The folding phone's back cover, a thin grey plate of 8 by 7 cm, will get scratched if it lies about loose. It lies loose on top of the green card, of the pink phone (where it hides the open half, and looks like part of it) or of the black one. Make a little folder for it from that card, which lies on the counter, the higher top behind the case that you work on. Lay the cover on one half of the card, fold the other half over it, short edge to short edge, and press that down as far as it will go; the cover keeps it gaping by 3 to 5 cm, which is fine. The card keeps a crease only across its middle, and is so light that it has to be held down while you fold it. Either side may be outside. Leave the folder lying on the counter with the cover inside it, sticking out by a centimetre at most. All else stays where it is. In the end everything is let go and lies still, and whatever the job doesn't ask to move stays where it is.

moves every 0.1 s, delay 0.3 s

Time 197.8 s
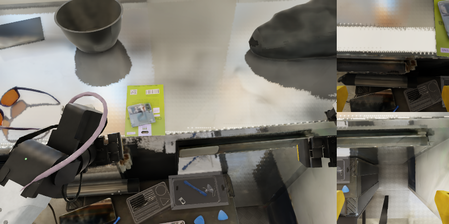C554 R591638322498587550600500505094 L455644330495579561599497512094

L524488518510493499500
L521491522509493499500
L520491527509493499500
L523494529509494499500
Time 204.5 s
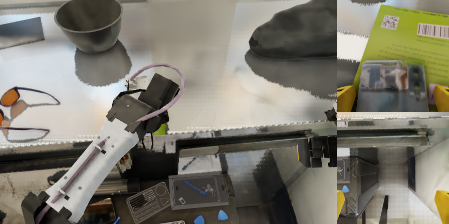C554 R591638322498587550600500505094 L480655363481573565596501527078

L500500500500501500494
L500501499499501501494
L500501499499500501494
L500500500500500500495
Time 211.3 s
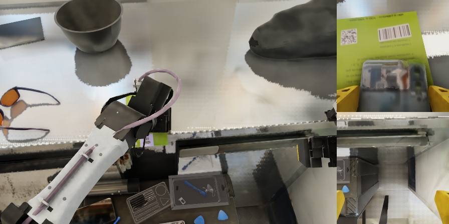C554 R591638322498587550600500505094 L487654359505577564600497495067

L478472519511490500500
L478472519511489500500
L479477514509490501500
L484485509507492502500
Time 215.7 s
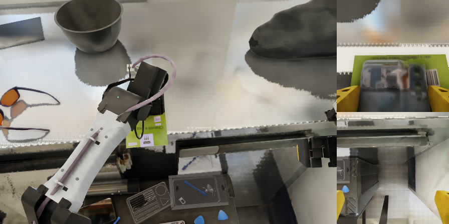C554 R591638322498587550600500505094 L481654373494573568600501507067

L501503502
L500503501
L500502501
L500502500
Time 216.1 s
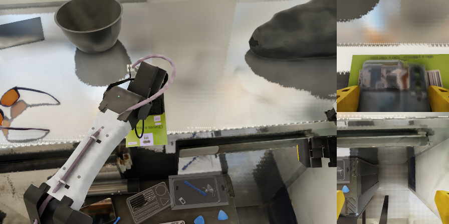C554 R591638322498587550600500505094 L481655373494573568600501507067

L500502500
L500502499
L500502499
L500502499
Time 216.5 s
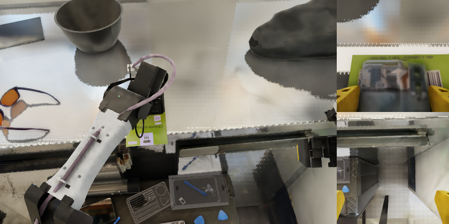C554 R591638322498587550600500505094 L481655374494573568600501507067

L500502500
L500502500
L500502500
L500498499
L499494498501500500500
L498493500
L497492503501501499500
L497494504
L498497504500501500500
L499499502
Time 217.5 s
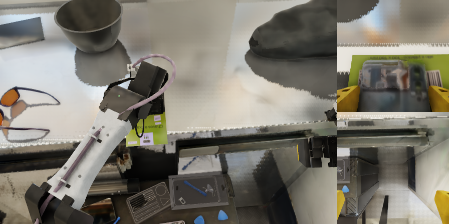C554 R591638322498587550600500505094 L481655374495573568600501507067

L500502501499500500500
hold
hold
hold
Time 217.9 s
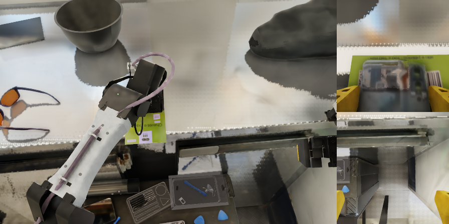C554 R591638322498587550600500505094 L480655375495573568600501506067

hold
hold
hold
hold
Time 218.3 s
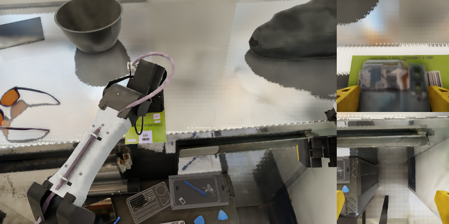C554 R591638322498587550600500505094 L480655376495573568600501506067

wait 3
L499501500500499500514
L500500500500499500513
L501501500500500500506
L503501499
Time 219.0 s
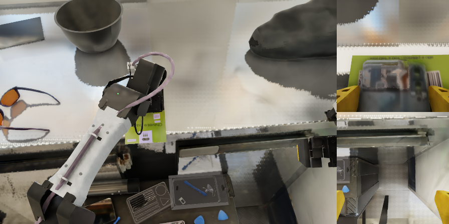C554 R591638322498587550600500505094 L480655376495574568600501506070

L503501499
L502501500
L501502497
L501503494
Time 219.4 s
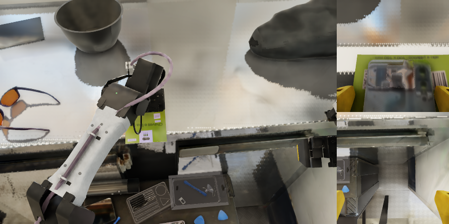C554 R591638322498587550600500505094 L479655376495574567600501507080

L500503490
L501502486
L501502483
L502501482
L502495484499501501500
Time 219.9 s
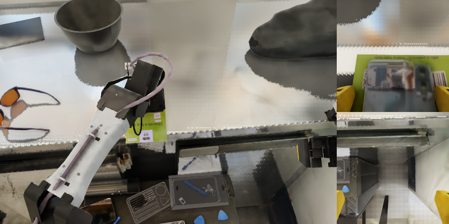C554 R591638322498587550600500505094 L479656376495572569600499508080

L501490485500501500500
L500476484503502499500
L498463481505502497500
R494501500501499500500 L499459484505509496495
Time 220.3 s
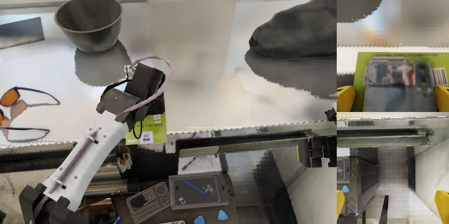C554 R591638322498587550600500505094 L479656374495572569600499509080

R489501500502499501500 L500456488505516495495
R476503499505497501495 L502458493505522495494
R465504497507496502495 L501462496505525496494
R458503494509496503494 L500464498506524496494
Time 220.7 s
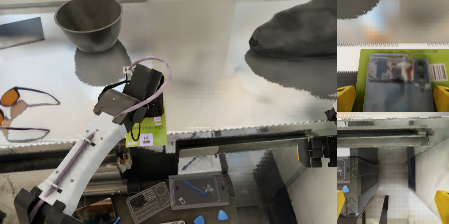C554 R590638322497587550600500505094 L480654371498574568600499504076

R459503494509498503494 L503462497507524496494
R461505494508499503494 L505461496509523496494
R477504495505501502494 L505460495509517496494
R478504496505502501494 L504458495510516496494
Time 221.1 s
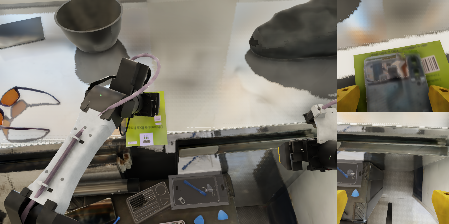C554 R577640323490582556599502514087 L479653371513576563599496484067

R472503498507500501494 L502457495511516495494
R463505497509498502494 L501455496512518495494
R476504497507501502494 L500456496512514496500
R477504496506502501494 L501455495513515496494
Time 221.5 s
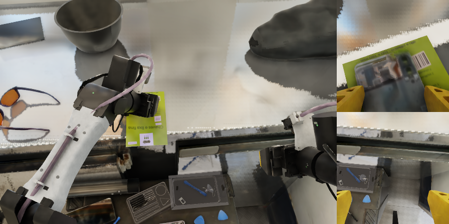C554 R565641322485578561598504519078 L481653371525576560595494468058

R473502498508501502494 L502454495513516495494
R465504498509499502494 L501454495514518495500
R478504498507501501494 L500454495513514495500
R478504498507501501494 L502457496514515495495
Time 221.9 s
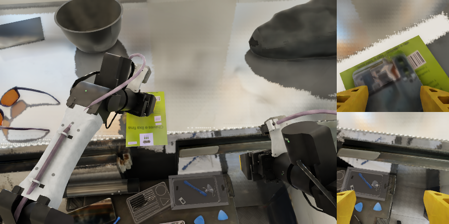C554 R553643322480572566597504525069 L481653372535575557589492456050

R473504499508500501494 L503460497514517495495
R465505498509499501494 L502464498513518495494
R476507500506500500494 L501467497512515496494
R476510501506501499494 L502470499512515496494
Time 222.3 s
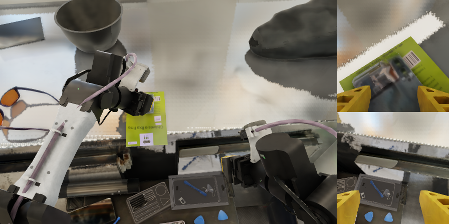C554 R541644322475566571595505530060 L481651372545572554583490444045

R471508501507500500494 L502475500512516496494
R463509499508498501494 L502477502512518495494
R476510499506500499494 L501479502511515496494
R476510499506500499494 L502480502512515496494
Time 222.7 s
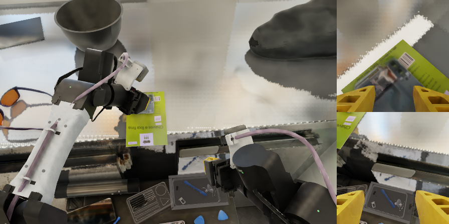C554 R532644322470560574594505533052 L481649372553568551575490435037

R471507500508499500494 L502479501513516495494
R463509499509497500494 L501479501513517494494
R475512499506499498494 L500481500511514495494
R475512499506499497494 L499482500512514495494
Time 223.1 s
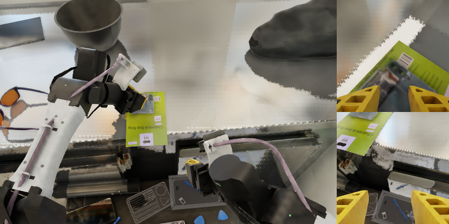C554 R518646322464551578592505539042 L480649373562564546565491424027

R471509499508498498494 L500478500514515494494
R467509498509497498494 L499477499514516494494
R476511498507498496494 L499480499512513495494
R481511498506498496494 L499480499512512495495
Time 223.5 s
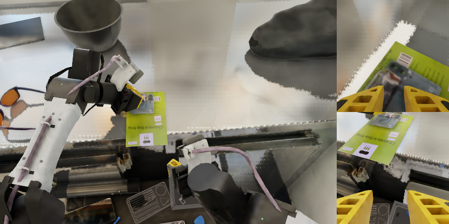C554 R506647322459544580590506542034 L480650374570559541555492417018

R484508499505499497494 L500478497511510495495
R484508498505499497494 L499476497511509495500
R486508498504499497494 L499477498511508496500
R489505498504499497494 L499479499510507496500
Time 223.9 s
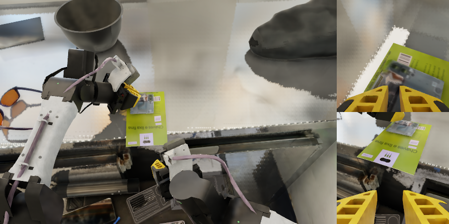C554 R497649322456538581589504546026 L479651375576554536546495412010

R492503498504499497494 L499480499510506496500
R492502499504499498494 L499479500509505496496
R491502498504499498495 L498479499509505497500
R491504498503500498495 L498481498508505497500
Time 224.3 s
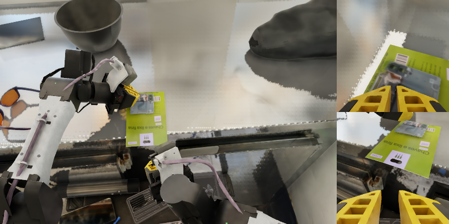C554 R492651322454536581588502548016 L478650375580550533540497409005

R491504498503500498495 L498481499508505497500
R494501498503500498495 L499480498507504497500
R497499499503500498500 L499480498507503497507
R498498499 L500479498507503498500
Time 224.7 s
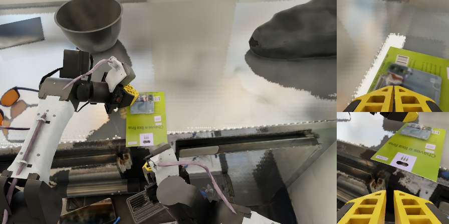C554 R489651322453534582587501549004 L478650375581548532538499407000

R498498499 L499480498506502498500
R498499499 L499481498506502498500
R499499499502501499507 L499487498504501499500
R499499499 L500489498503501499500
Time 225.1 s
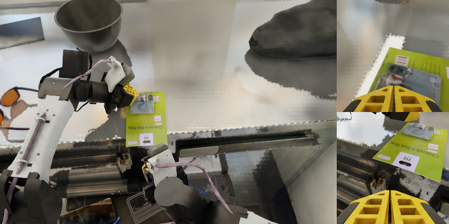C554 R489652322453534582587500550000 L478649375583546532536500407000

L500490498
L500492499
L500494499
L500495499
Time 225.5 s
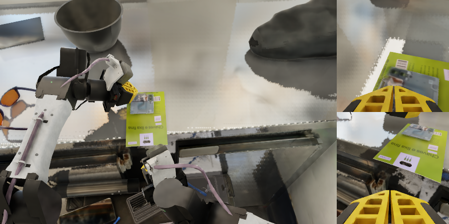C554 R488652322454533582587499549000 L478647375584544532534502406000

L500496499
L500497499
L500497499
L500497499
